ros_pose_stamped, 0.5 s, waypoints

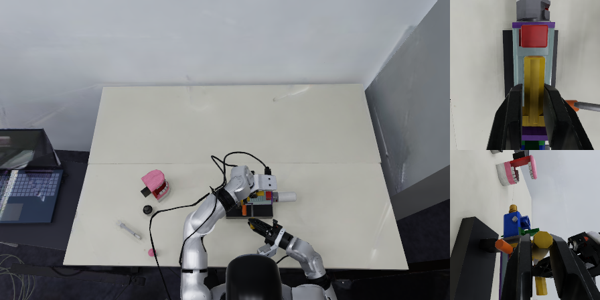R 230 -20 161, 53 83 -16, 27 2 96, 14. L 331 -36 140, -1 -31 -95, -100 2 0, 16. Camera -9 57 1138, 45 0 -89, -2 -100 -1
right_pose: {position: {x: 0.2297, y: -0.0197, z: 0.1605}, orientation: {x: 0.290, y: 0.704, z: 0.639, w: 0.112}}
right_gripper: {position: 0.0139}
left_pose: {position: {x: 0.3309, y: -0.0361, z: 0.1404}, orientation: {x: 0.693, y: -0.703, z: 0.110, w: 0.115}}
left_gripper: {position: 0.0158}

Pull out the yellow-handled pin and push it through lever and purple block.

right_pose: {position: {x: 0.2334, y: 0.0096, z: 0.1364}, orientation: {x: 0.182, y: 0.712, z: 0.649, w: 0.199}}
right_gripper: {position: 0.0000}
left_gripper: {position: 0.0000}
